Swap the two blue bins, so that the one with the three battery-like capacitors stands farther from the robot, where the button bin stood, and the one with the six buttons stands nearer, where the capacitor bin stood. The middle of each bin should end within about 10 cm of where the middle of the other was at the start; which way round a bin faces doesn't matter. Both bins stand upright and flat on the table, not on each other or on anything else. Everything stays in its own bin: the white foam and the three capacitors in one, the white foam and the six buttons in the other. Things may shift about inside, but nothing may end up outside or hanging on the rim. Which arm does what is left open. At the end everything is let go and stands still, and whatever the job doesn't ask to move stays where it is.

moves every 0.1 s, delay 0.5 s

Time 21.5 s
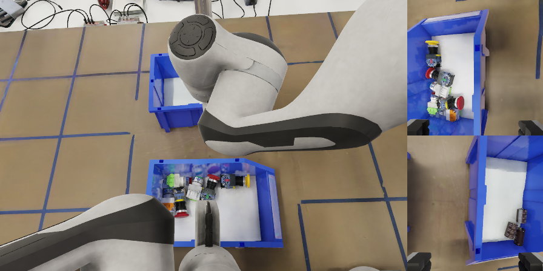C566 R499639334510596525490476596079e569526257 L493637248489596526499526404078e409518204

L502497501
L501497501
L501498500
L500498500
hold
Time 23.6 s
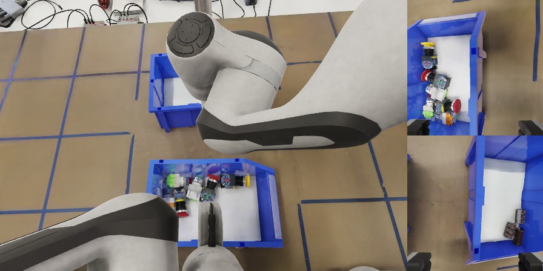C566 R498638335510596525490476596079e569526257 L495638248490596525499525403078e410518206

done
